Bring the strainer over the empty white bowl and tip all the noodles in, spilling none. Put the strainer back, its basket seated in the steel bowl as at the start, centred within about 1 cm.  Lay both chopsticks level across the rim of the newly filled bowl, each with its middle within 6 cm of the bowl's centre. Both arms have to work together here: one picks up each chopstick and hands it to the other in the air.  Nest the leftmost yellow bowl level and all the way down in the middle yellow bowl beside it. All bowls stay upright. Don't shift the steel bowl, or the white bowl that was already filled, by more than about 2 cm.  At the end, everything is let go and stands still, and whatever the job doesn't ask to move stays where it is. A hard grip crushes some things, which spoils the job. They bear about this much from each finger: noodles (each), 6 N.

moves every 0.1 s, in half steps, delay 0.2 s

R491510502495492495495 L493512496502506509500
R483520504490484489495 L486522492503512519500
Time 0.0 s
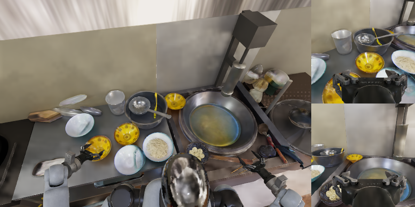C551 R636747353465524591593500536102e603763227 L407746364534556575591500458102e406718221

R471534507484472483488e585430476 L473540485505518530487e501460490
R463544509477464478490e609404476 L466550481507524539487e501460488
R461554507473460475484 L463558476506524543482
R459552508475460477489 L464556478507524543489
R461550508475460477484e606404531 L464554478508526541485
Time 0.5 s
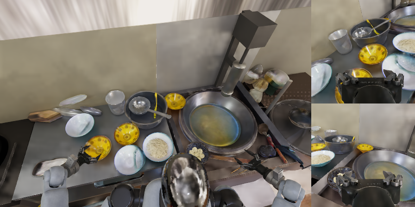C551 R629755354451540578583493556089e621749225 L401754361530561573579527445089e406712219

R461548508475460475489e605392541 L464554478506524541489
R461552507473460475484 L462554478506524541485
R461550507475460475489 L466552479508526541490
R463552509477462478485 L462554480508524541485
R464556511478464480489e568404596 L464554480508524541489
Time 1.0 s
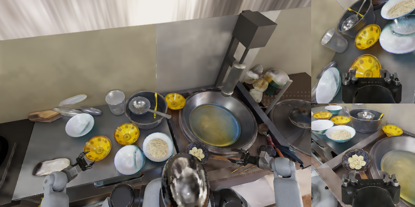C551 R619767356441566546556493583067e645727236 L392768356521567572546558433068e409711217

R471564517482470483490e558404597 L468554481508524541485
R475576518484476483494 L469556484508524539489
R485568517490488491500 L473560491508522533488
R492554516494496499500 L476566498505518528493
R500532506 L488560507503508513500
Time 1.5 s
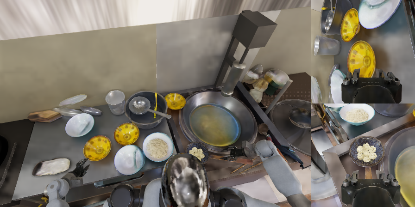C551 R611782361444580520531499595051e660708259 L382783351511568573502573432046e413716215

R502512499 L500552515e481502516
R502502500 L501530511e481486510
L500512500
hold
hold
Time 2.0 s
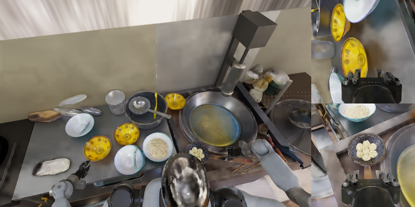C551 R611787363444581517531501595051e661704264 L381794353509567574492574434041e411721217

hold
R504514499 L500506506
R509530498 L503512513
R516550494 L505520522
R520562495 L505526528e474500522
R520564493 L506528533e471498526
R518558492 L507532529
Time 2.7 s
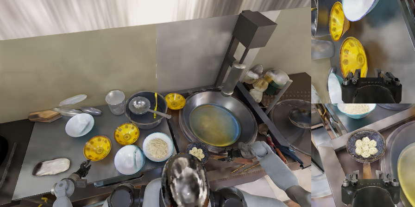C551 R613794363444581518530500595051e661702267 L381797356509567574492574433041e409722219

R512540493 L505524522
R508526494 L502514515
R502510499500500498460 L500506508500500502460
R502504499500500498460 L500502502500500502460
R500500500500502500460 L502500500500500500471
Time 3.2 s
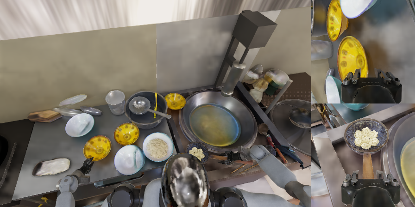C551 R616805362444581518531500595045e662699272 L382803362509567573492574433035e405723224

R500498502500500500474 L504500501500500500491
R500498502500500500474
R500498500500500500474
hold
R498484501 L502486499
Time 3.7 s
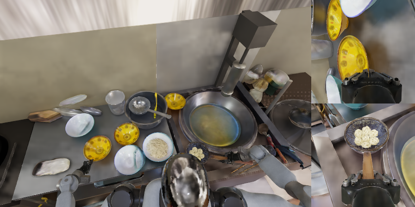C551 R616805362445581518531500595027e662699271 L382803362508567574492574433004e405723224

R498470501 L502470499
R495446503 L500442502
R495430505 L500418508
R494440507 L501408511e497462489
R496454509 L502412507e496460491
R497476503 L500434508
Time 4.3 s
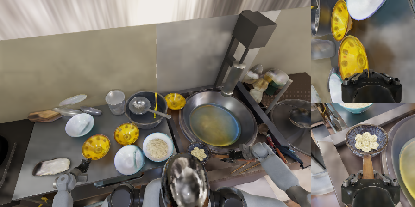C551 R616795361445582517531501595027e661702266 L382792361509569572493573432004e405719222

R497490503 L500450508
R496496501 L500472506
R496496501 L500484508
R498496501 L500490506
R498496501 L501490504
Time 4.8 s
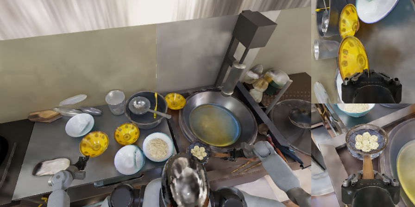C551 R616791362445582517531501595027e661704264 L382781361508568573492573432004e405714221

L500490506
L500490506
L499492504
L499494504
hold
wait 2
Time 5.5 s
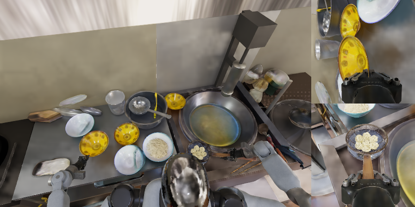C551 R616791362445581518531501595027e661704264 L382780362508568573492574433004e404714222

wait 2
R485488500 L522500512500508500497
R469474498 L541500525500516500497
R447454499 L571502543500528500497
R432442499 L591502554500536498497
R421444502 L596500560500538498497
R417452501501494502490 L590502558500538500497e443480576
R414468505502490500490 L586508557500534500497e445476585
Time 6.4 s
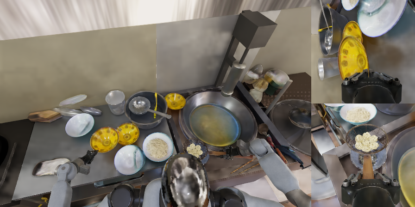C551 R604781362445581518532501595027e661705263 L399780372525567570477574437004e396713231

R411480508502490500490 L581518554498530501497
R407492507500488502490 L559538550498518501497
R406500505500488502490 L543548550500508500497
R408506505498486500490 L525556539
R406508505498486500490 L520552536
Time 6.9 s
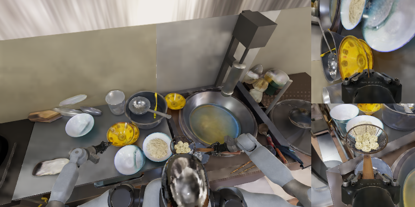C551 R581774364441579515525500597027e662698274 L420783387542567561462574445004e384709252

R407506507500486500490 L515548531
R406504505500486500490 L512544526
R405504509500486500490 L508538518
R405504509500484502490 L504534516
R407504509500486502490 L501522511
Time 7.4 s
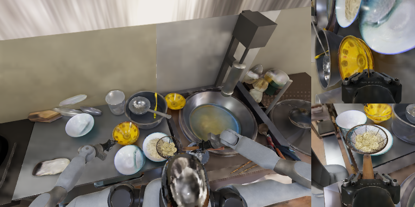C551 R557774367439579508514500599027e658685298 L425795395543567561462574445004e379706267

R408504513502488500490 L499512506
R408504513502486500490 L498508501
R408504513501486502490 L498506500
R411506518506488501490 L500504500500500500514
R415508517510486502490 L502502500500500502510
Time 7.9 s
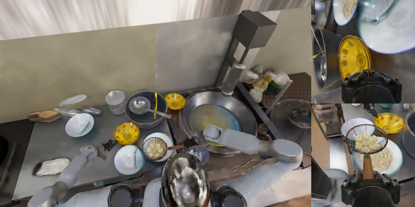C551 R532774369436577501502500600027e647680323 L426799397542567561462574445004e379704272

R417510516514486503490 L500502500500500502507
R421512519517486504490 L500502498
R423512519517486504490 L490490489
R423512519519486505490 L485480480
R423512519520486503490 L474468466
